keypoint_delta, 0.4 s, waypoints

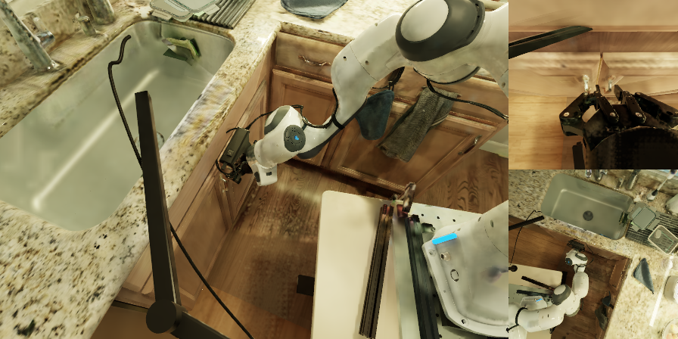R -78 811 495, -53 82 21, 37 1 93, 39. Camera 520, 0 85 53, 100 0 0

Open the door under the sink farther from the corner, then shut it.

R548480475506502505503501496
